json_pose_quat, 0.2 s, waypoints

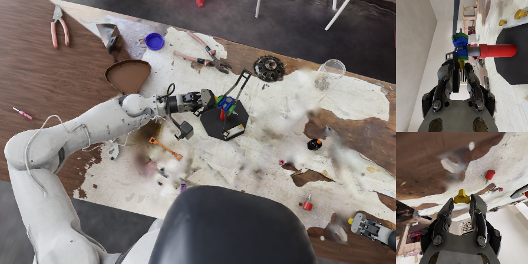R 234 -454 100, 25 22 -94, 15 95 26, 38. L 516 61 150, 34 -94 2, 2 -1 -100, 16. Camera 159 27 868, 31 7 -95, 22 -98 0
{"right": {"position": [0.234, -0.454, 0.100], "rotation": [0.116, 0.093, 0.981, 0.122], "gripper": 0.038}, "left": {"position": [0.516, 0.061, 0.150], "rotation": [0.128, -0.113, 0.691, -0.703], "gripper": 0.016}}

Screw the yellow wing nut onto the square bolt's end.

{"right": {"position": [0.249, -0.428, 0.104], "rotation": [0.146, 0.079, 0.974, 0.153], "gripper": 0.000}, "left": {"gripper": 0.000}}
